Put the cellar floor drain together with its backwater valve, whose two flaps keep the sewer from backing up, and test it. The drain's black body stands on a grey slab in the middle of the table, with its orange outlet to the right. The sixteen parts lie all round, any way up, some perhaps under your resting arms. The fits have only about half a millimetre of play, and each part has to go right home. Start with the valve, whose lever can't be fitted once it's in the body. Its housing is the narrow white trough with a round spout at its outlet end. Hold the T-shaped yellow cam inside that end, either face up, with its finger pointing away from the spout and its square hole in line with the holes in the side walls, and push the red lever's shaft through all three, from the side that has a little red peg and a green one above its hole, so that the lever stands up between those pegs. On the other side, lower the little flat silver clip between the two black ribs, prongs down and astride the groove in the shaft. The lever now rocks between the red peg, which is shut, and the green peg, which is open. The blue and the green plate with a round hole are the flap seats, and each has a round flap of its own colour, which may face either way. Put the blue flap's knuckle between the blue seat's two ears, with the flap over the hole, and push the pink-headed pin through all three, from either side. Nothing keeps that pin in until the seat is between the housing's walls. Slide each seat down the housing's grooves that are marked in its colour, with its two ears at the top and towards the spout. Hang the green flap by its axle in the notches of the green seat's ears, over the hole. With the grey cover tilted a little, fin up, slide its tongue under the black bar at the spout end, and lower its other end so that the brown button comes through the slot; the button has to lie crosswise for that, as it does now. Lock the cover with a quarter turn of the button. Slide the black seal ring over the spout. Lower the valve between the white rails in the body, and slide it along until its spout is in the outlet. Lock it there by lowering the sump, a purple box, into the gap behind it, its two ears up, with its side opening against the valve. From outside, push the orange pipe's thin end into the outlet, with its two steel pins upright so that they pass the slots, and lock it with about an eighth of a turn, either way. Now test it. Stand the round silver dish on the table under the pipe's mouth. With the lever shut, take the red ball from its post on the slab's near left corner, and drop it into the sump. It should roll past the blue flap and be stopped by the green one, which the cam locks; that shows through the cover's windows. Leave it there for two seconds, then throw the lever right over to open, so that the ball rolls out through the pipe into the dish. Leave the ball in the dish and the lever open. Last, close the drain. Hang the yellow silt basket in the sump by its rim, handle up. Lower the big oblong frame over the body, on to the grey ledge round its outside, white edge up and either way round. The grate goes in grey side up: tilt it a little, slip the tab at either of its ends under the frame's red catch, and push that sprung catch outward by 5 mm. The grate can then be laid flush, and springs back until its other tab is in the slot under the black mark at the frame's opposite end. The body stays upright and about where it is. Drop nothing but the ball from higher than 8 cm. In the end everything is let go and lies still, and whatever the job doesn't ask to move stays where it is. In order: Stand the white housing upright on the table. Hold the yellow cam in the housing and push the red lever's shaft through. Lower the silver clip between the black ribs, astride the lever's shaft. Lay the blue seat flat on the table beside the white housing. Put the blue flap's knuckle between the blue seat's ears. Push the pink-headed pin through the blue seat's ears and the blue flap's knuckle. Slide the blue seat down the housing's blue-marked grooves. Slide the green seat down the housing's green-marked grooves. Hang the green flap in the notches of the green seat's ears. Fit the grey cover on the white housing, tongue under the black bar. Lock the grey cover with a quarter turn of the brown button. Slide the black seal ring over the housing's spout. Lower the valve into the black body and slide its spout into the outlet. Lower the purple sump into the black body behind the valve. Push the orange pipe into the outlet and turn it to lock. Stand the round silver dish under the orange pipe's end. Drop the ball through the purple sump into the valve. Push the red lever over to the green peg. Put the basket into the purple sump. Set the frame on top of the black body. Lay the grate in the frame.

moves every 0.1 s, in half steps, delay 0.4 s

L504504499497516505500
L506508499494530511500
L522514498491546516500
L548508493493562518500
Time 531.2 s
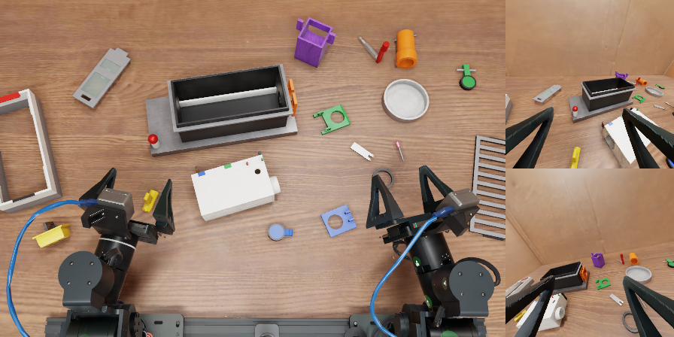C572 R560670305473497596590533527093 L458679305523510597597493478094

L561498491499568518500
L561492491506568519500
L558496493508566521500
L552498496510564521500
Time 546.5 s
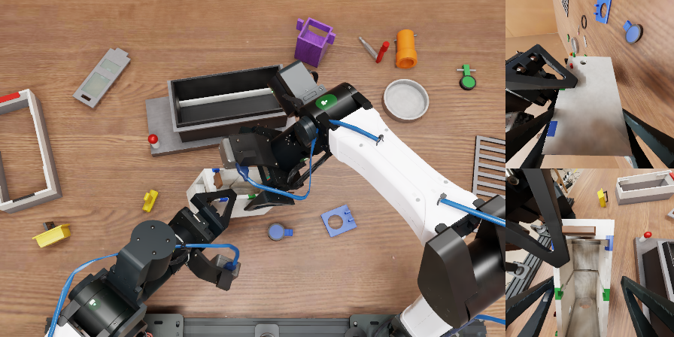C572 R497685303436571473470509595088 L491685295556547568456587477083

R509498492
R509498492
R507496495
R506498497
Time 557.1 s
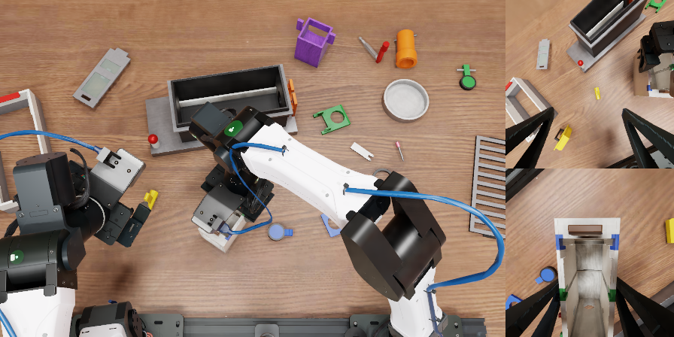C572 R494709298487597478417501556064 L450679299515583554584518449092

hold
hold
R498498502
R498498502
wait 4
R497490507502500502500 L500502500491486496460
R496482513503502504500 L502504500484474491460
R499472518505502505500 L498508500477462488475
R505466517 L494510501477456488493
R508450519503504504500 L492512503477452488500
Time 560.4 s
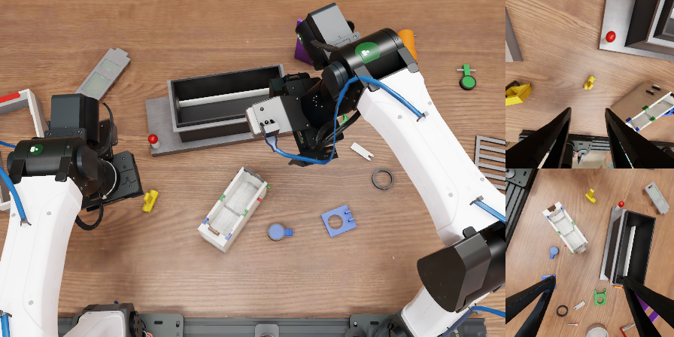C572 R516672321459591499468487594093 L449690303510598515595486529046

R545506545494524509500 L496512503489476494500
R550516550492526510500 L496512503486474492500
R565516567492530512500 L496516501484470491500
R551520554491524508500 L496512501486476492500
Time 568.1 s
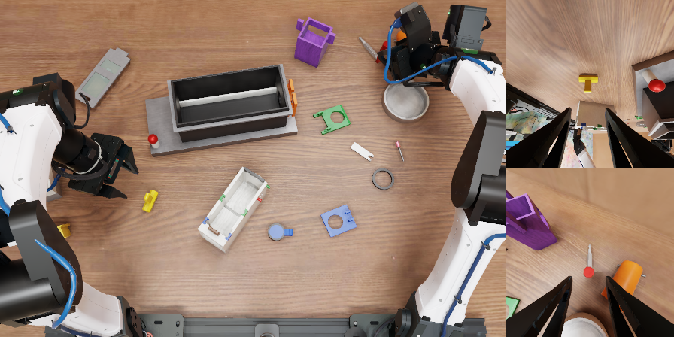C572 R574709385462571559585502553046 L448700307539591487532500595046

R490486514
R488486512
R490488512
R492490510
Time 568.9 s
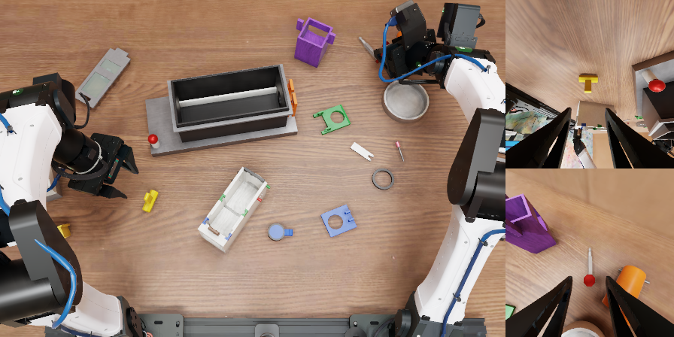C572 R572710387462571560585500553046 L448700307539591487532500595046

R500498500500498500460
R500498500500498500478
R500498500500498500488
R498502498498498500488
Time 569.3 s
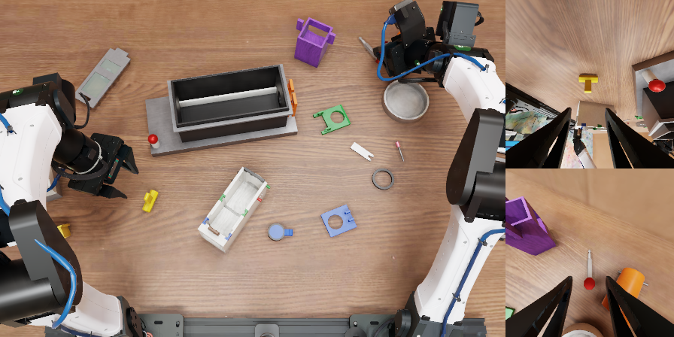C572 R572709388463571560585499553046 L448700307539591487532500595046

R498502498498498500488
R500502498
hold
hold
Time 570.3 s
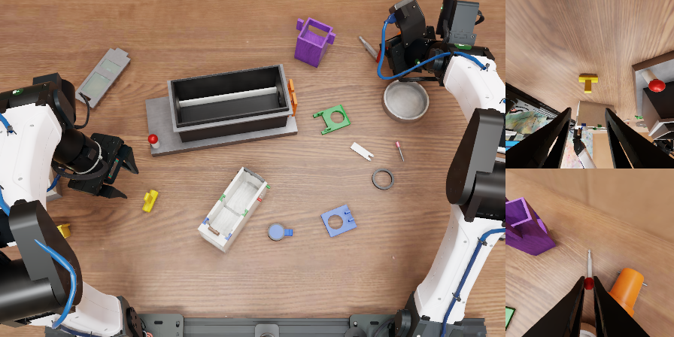C572 R572709388463571560585500553013 L448700307539591487532500595046

L512538500
L513540502
L514538497496504499500
L514536497496504499500
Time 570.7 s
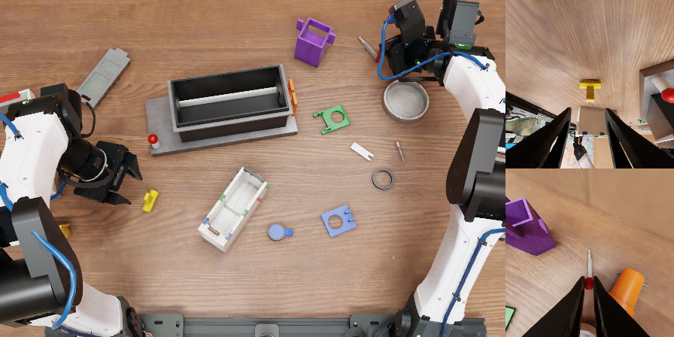C572 R572709388462571560584500554013 L448706306539591487532500595046

L512532500
L512532498
L512532498
L512532498
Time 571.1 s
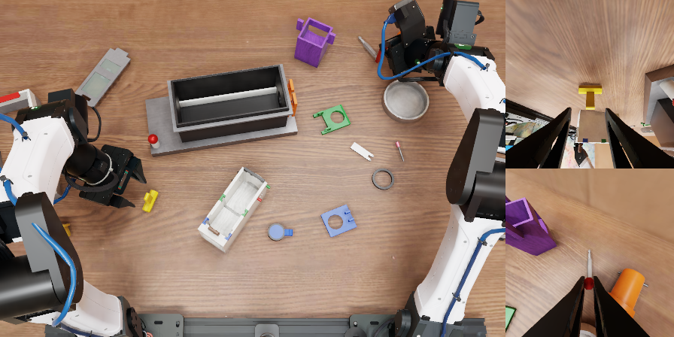C572 R572709388462571560584500554013 L449709305538591487533499594046

L512532498
L510526498
L508520501
L509516502
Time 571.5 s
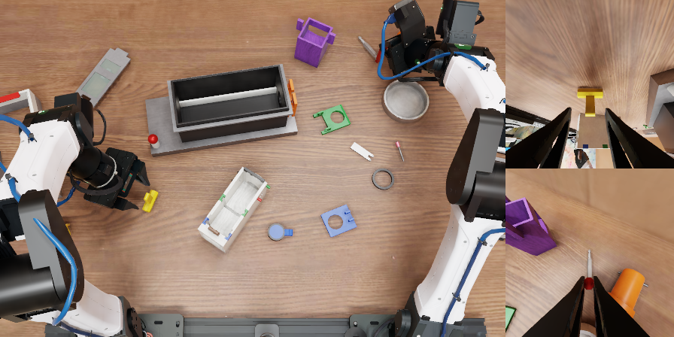C572 R572709388462571560584500554013 L450713305538592487534499594046

L509516502
L507516503
L507516503
L506512501
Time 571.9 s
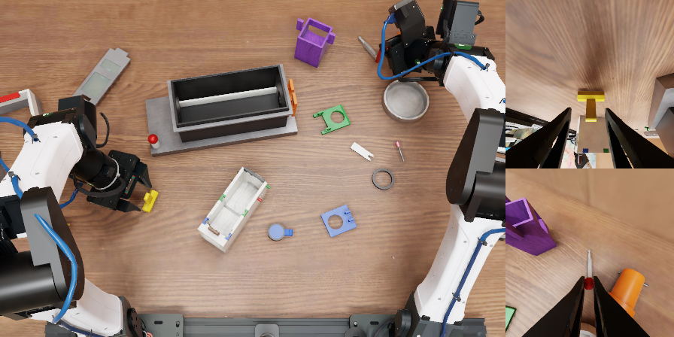C572 R572709388462571560584500554013 L451714304538591487534500594046

L504506501
hold
hold
L500500500500498500460
L500500500500498500460
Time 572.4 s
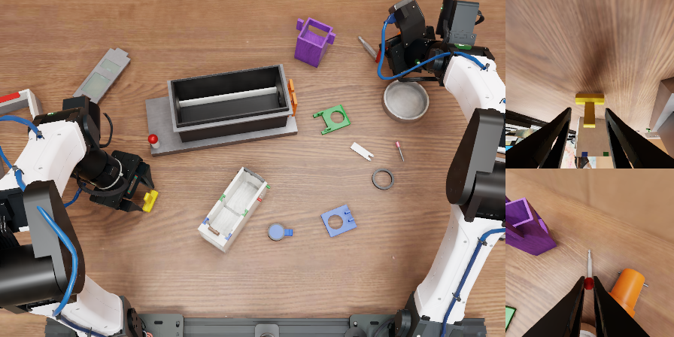C572 R572709388462571560584500554013 L452716305538591485535501594046

L500500500500500500479
L498500498500500500488
L498500498500500500488
L498500498500500500488
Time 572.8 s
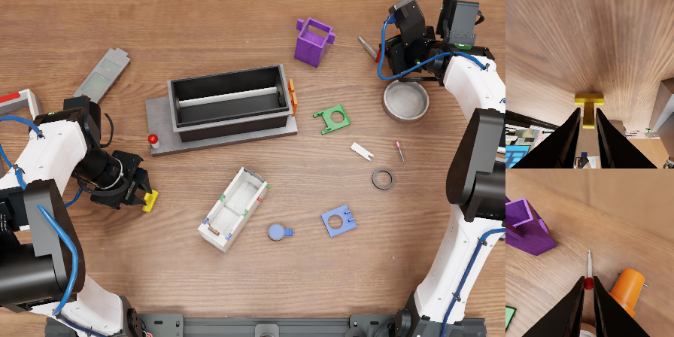C572 R572709388462571560584500554013 L452716305539591485535500594017

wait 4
R506466509506502499490 L496476513506500501490
R511430518514502497490 L493454528513500504490
R517416493512502498490 L497442527519510505490
R521402468512500498490 L498434525524518508490
R527394446510500498490 L499434518524526508490
R524400433510498498490 L503440516522532510490
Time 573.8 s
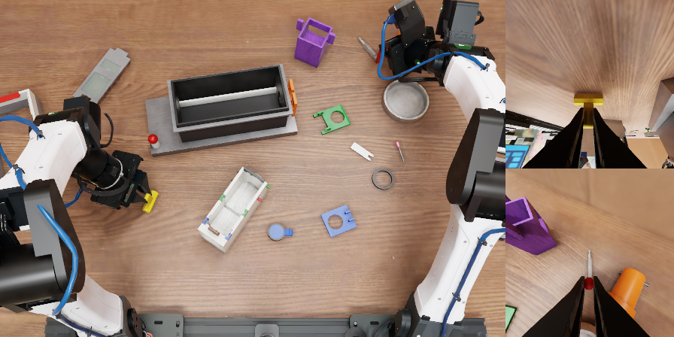C572 R572709387462571559584500554013 L452716305539591485534501594013

R517418426508498499490 L503446518524534510490
R507434417506496499490 L503448518526534511490
R503448440506496501490 L499456518522526510490
R501448441506496501490 L503456518522526510490
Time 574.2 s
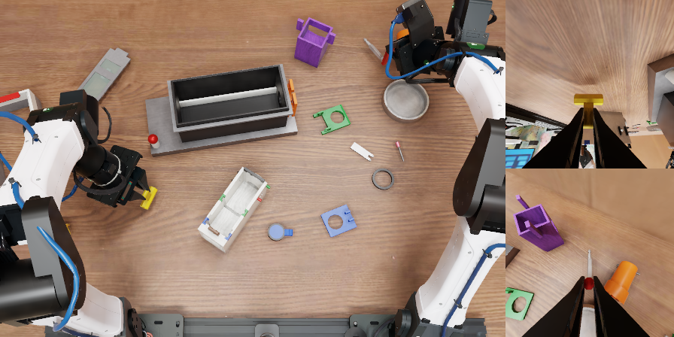C572 R573701381462572559584501553013 L453709305537592487541496591013

R496450432504496501490 L505458517522528510490
R493448416 L509454517524532510490
R495448442508498501490 L506458519522524508490
R491452441508496501490 L508458521522524508490
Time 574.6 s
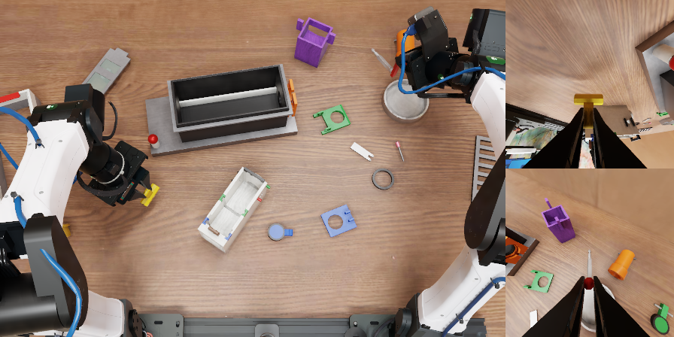C572 R574694370461572558584501555013 L454705305533594489553492584013

R487464431504496501490 L512460520524528508490
R482466416 L516456521526532509490
R489464441506498501490 L510460521524524508490
R485464442506496501490 L512462522524524508490
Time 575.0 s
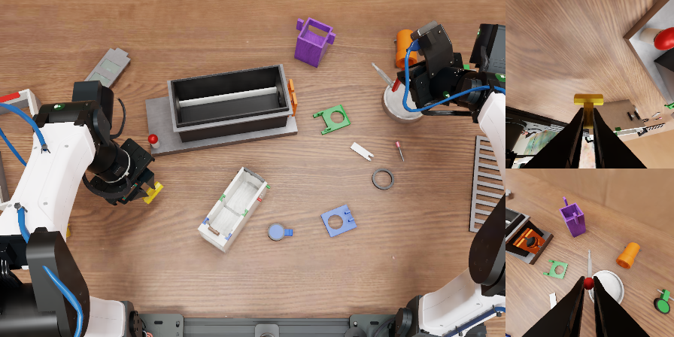C572 R572689359460572557583502556013 L456703305529595491563488576013

R478474433504494501490 L516462521524526508490
R470478416503494504490 L522460520526530507490
R477474439505496503490 L514464522524524508490
R473476442505494503490 L517464523526524507490
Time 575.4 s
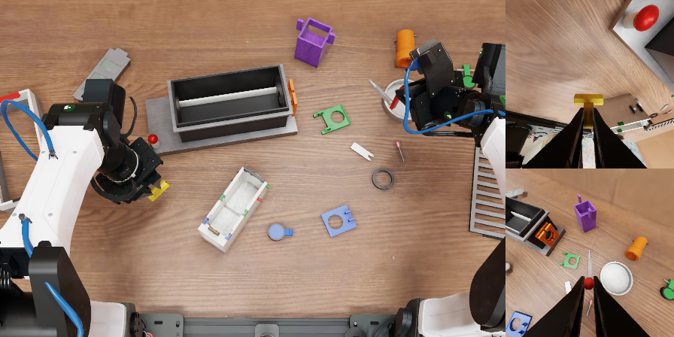C572 R570686348458572555582503557013 L459701305526596493573485567013

R466482435503494504490 L521466527528526507490
R457486419503492504490 L527464527530530507490
R465482443505492503490 L518468523525522505490
R464484446505492503490 L520470521525522505490
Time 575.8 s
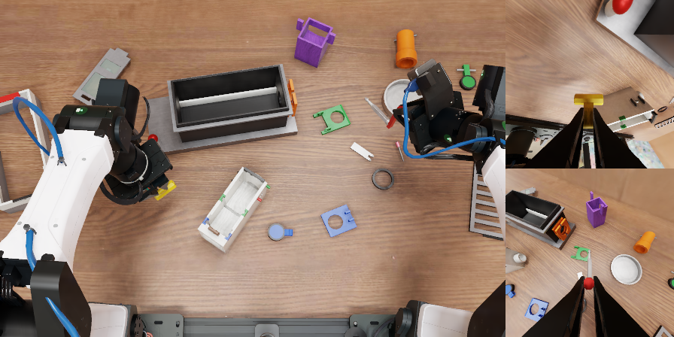C572 R567684337456572554581505558013 L462699305524597495581483557013

R456494439501492504490 L526470520526526507490
R447496422499490504490 L533470516528530507490
R462492446501494504490 L521474512521522506490
R464496448501496506490 L520476511521522506490
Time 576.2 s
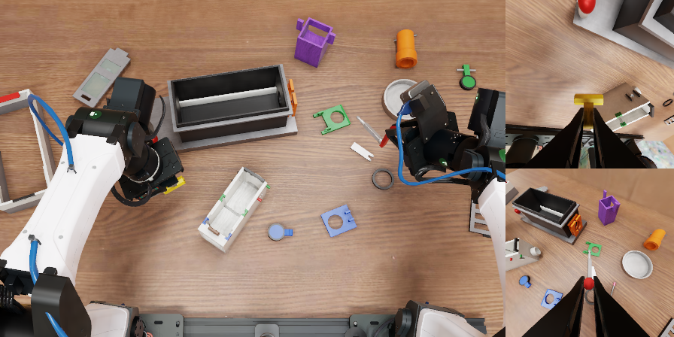C572 R562683327454571553579505561013 L467697307522598500587480545013

R456504439499496506490 L524480510524524508490
R448506426497494507490 L534480510526528507490
R464500448499498504490 L521482504520522507490
R467508453497498505490 L521482504520522507490
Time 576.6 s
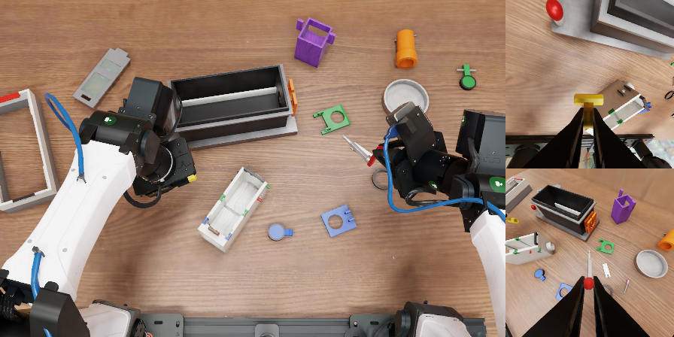C572 R555682318451571550576506565013 L472695308521598507592478532013

R460518446495496505490 L525482504521524506490
R448522436495494505490 L535480502524528508490
R465512456 L523482502520520507490
R466520468497498505490 L521482502521520506490
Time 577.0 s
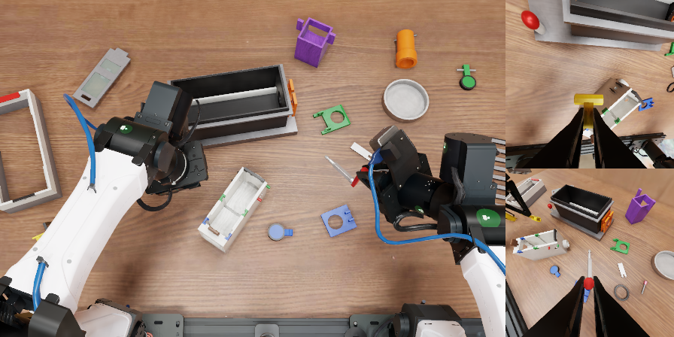C572 R548682308446569548572509569013 L477695309520597512596478518013

R456530469497496507490 L525484502523524506490
R442542460493492507490 L533482500525528505490
R445550480492490510490 L534482498526530507490
R454556504492490510490 L530484499526530507490
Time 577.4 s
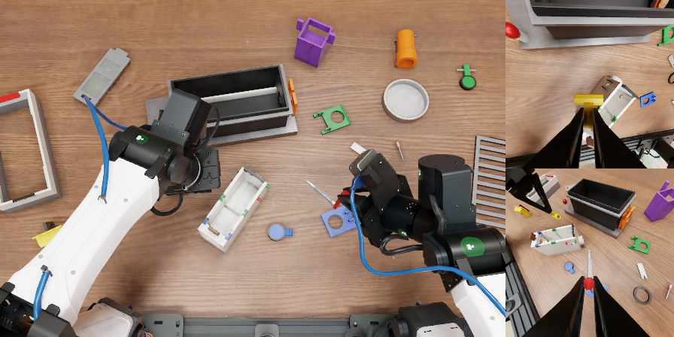C572 R539685299441569543567512573013 L482694308520596517598479505013

R462560513491488508490 L526484497526526507490
R470552501489488506490 L516484499521520506490
R480526491493492505490 L522486498525526505490
R488504492499494506490 L526488499529530505490
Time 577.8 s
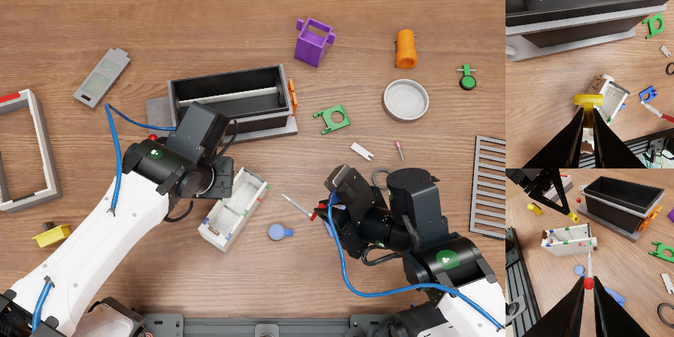C572 R530691296435566538560514579013 L488694308521595523598481489013

R493498493 L522488496525528505490
R495500493 L516490497526526507490
R497500494 L514490499525526505490
R497500496 L514492499525526505490
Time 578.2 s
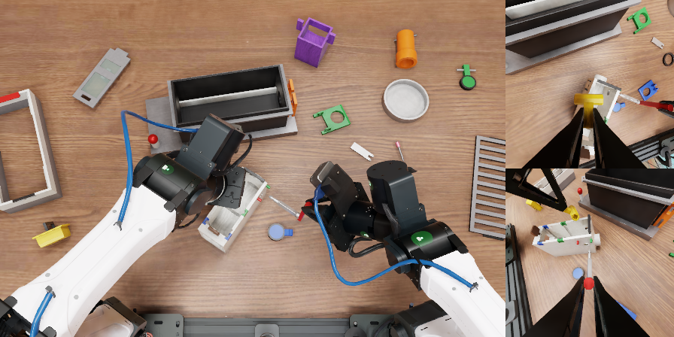C572 R526699297432567531556520580013 L493695306523593530595484475013

R497498496 L508488501521520504490
R498498498 L506490501521520504490
L506496501523522504490
L506500501525524505490
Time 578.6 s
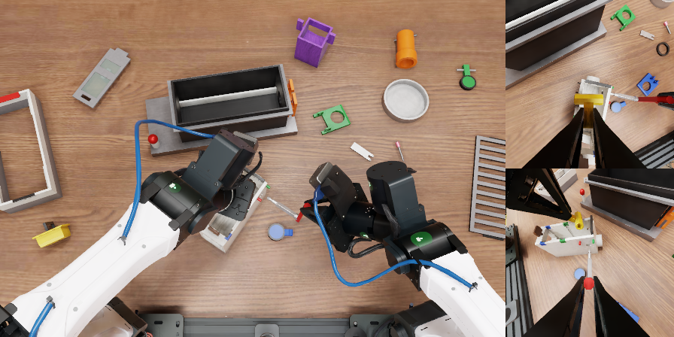C572 R525699297431566530555521581013 L497696305526590535591489461013

L504502499521522506490
L500500498513516506490
L497498496507510505490
L498492500507506503490
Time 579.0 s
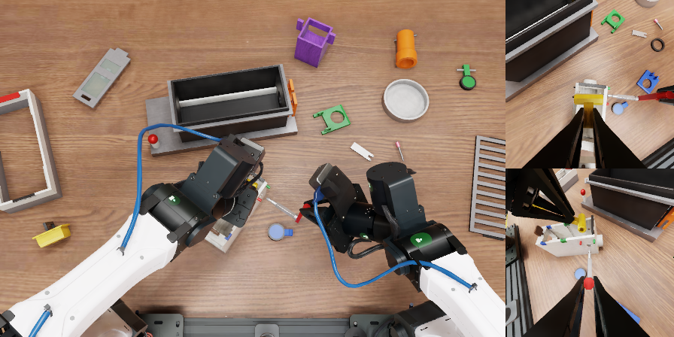C572 R525699296430565530555521581013 L498697305530586541587493451013

L501486504506504501490
L501486504506502501490
L501486504
L501488504
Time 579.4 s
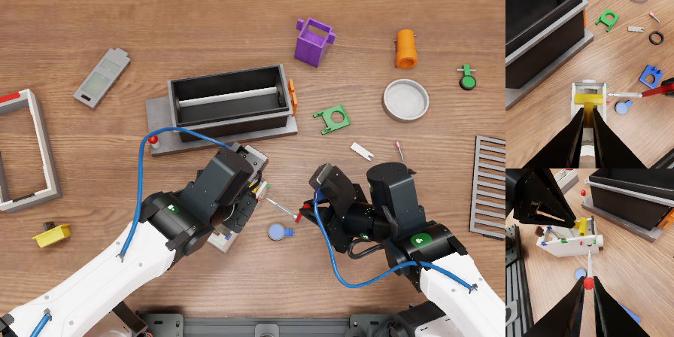C572 R525699296430565530555521581013 L498698304531585543583497445013

L501492504
L501494504
L501494504
L501494504
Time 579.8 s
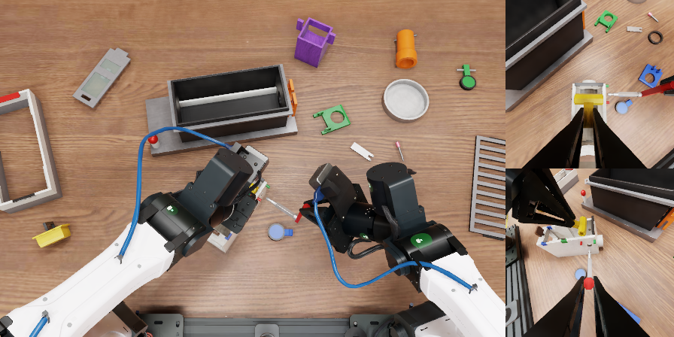C572 R525699296430565530555521581013 L498698304531584544582499443013

L501496504
L501494504
L502496502
L502494502
L502496502
L502496502
L502496502
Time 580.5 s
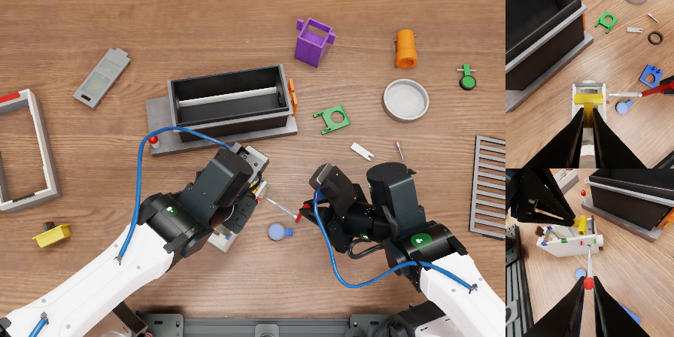C572 R525699296430565530555521581013 L498697305531584544582500443013

L502496502
L502496502
L502496502
hold
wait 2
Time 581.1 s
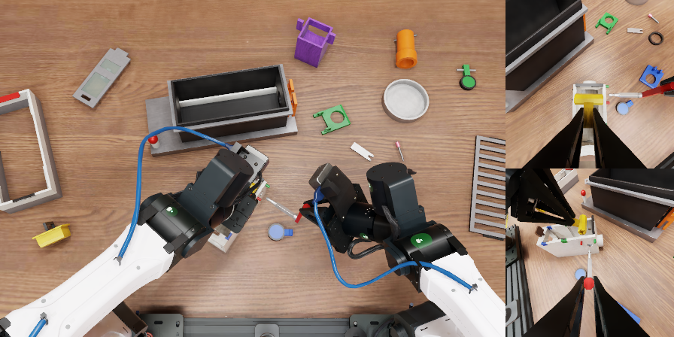C572 R525699296430565530555521581013 L498697305531584545583500444013

hold
L502502502498498500490
L505500503498496500490
L505502503
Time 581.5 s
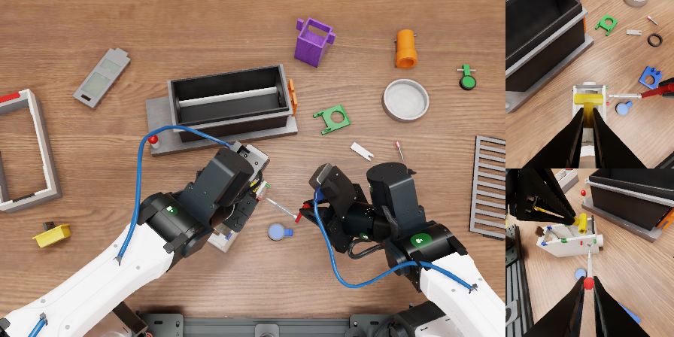C572 R525699296430565530555521581013 L499697305531584545583500444013

L502506502
L500512498
L500512498
L500512498
L500512498
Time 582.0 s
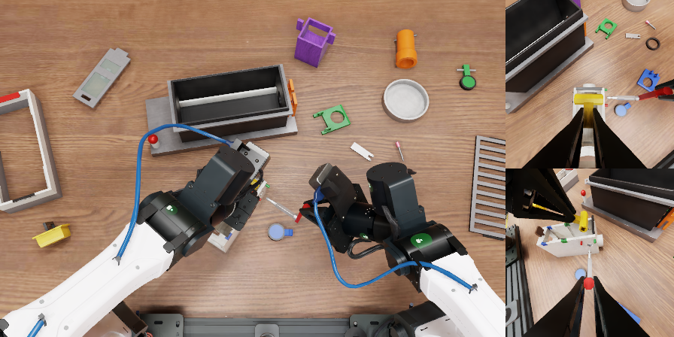C572 R525699296430565530555521581013 L499695306532583546583499444013

L500510498
L500506500
hold
hold
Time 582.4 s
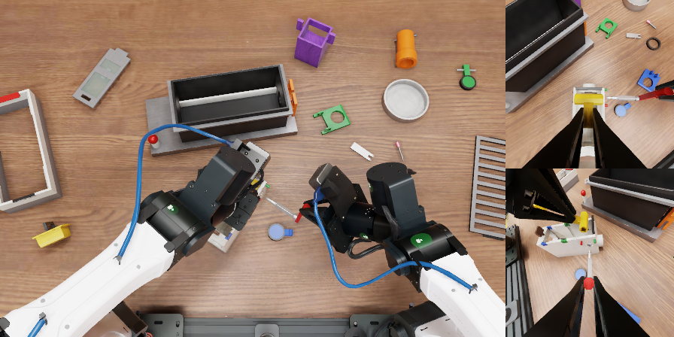C572 R525699296430565530555521581013 L499696306531583546583499445013

hold
hold
L500506498
L500510498
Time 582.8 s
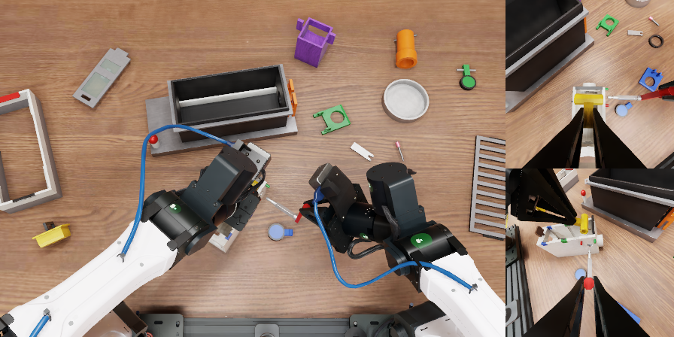C572 R525699296430565530555521581013 L499697306530584545583500445013

L498510498
L498510498
L498510498
L498512498
L498510498
L497510496
L495512495
L495512495
L495510495
L498506498
hold
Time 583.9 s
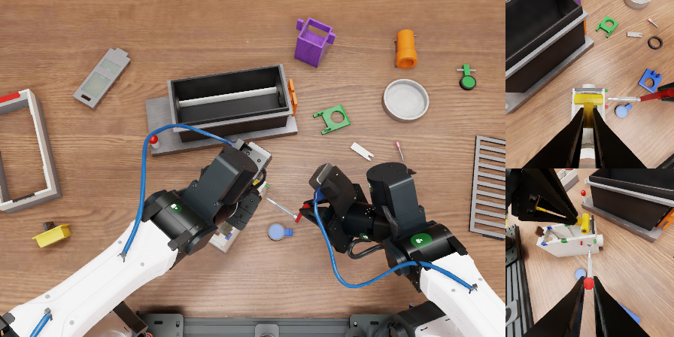C572 R525699296430565530555521581013 L500697306531583546583500445013

hold
hold
L498506498
L498510498
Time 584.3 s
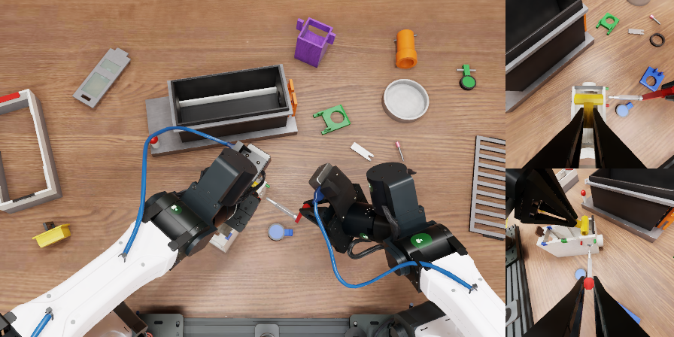C572 R525699296430565530555521581013 L499698305530584545583500445013

L498508498
L500504500
hold
hold
L500506500
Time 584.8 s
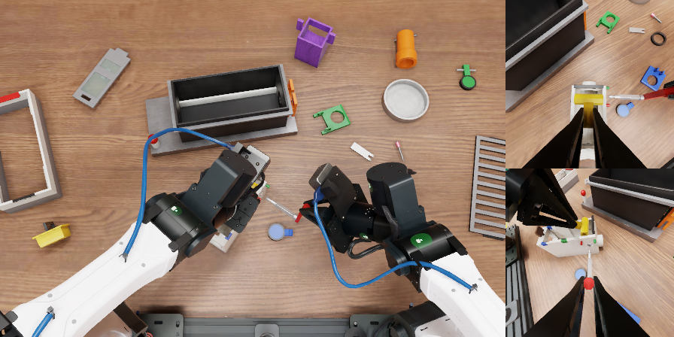C572 R525699296430565530555521581013 L499699305530584545583500445013

L500512502
L500512500
L498514500
L500514500
L500512500
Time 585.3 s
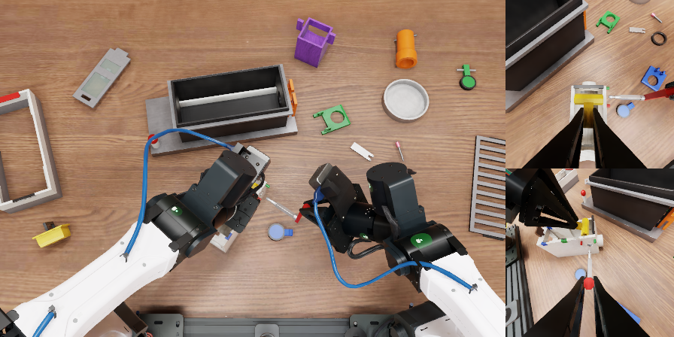C572 R525699296430565530555521581013 L499699305530584545583500445013

L498514500
L500514502
L500512500
L498514500
